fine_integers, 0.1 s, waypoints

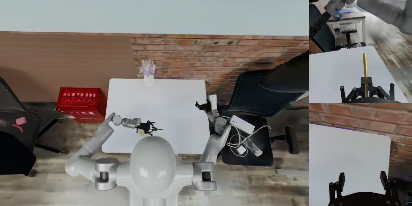R 463 -325 166, 78 21 -58, 26 -96 0, 71. L 261 4 169, -16 -97 -19, -99 16 1, 5. Camera 47 7 1317, 33 1 -94, 2 -100 0
46331,-32533,16598,-26700,-3569,-13685,7060,26146,438,16939,12209,-14280,9990,507

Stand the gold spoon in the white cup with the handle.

46331,-32534,16598,-26701,-3569,-13685,7060,26176,416,16916,12331,-14332,9967,0
